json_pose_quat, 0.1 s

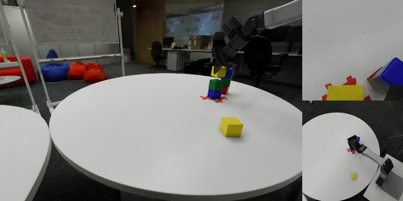R 480 -97 145, 64 -31 -71, -44 -90 0, 46. Camera 151 660 303, 69 -61 -39, -66 -75 -1
{"arm": {"position": [0.480, -0.097, 0.145], "rotation": [0.086, 0.900, -0.209, 0.373], "gripper": 0.046}}

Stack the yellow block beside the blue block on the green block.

{"arm": {"position": [0.482, -0.096, 0.124], "rotation": [0.083, 0.908, -0.200, 0.358], "gripper": 0.035}}
